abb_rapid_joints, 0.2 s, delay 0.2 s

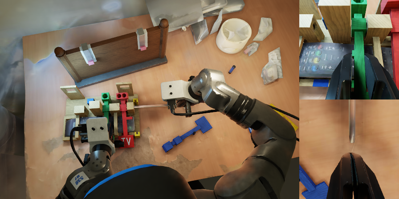R joints -34 -58 26 -10 4 48 67, 255 -184 41, 9 33 -94, 94 -35 -3, 0. L joints -27 38 -39 -29 -65 41 55, 284 40 46, 76 -26 -60, -33 -95 0, 14. Camera 90 -14 687, 32 -14 -94, -40 -92 0
T_ROB_R: MoveAbsJ [-33.9,-57.6,26.1,-10.2,4.1,47.8,66.8], vmax, fine, tool0;
T_ROB_R: g_MoveTo 0.0;
T_ROB_L: MoveAbsJ [-27.4,37.5,-39.4,-29.0,-65.1,41.0,54.8], vmax, fine, tool0;
T_ROB_L: g_MoveTo 13.8;

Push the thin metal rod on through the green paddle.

T_ROB_L: MoveAbsJ [-27.6,37.4,-39.2,-29.4,-65.6,41.3,55.1], vmax, fine, tool0;
T_ROB_L: g_MoveTo 0.0;
